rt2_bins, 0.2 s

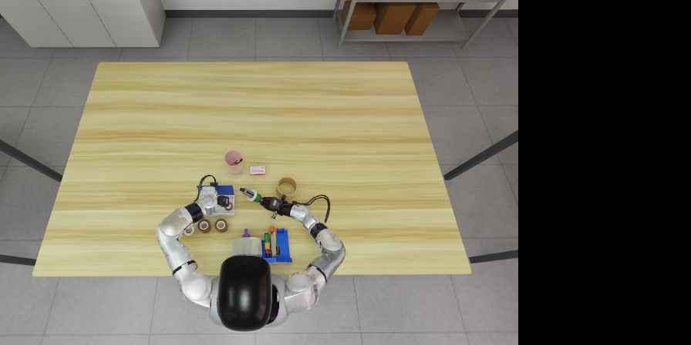R 336 -46 78, 41 83 -39, -91 36 -19, 20. L 319 171 78, 8 16 -98, 99 4 9, 42. Camera 14 -26 1101, 40 0 -92, 0 -100 0

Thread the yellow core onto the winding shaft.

0 128 128 128 128 128 128 255 129 129 122 127 128 127 132
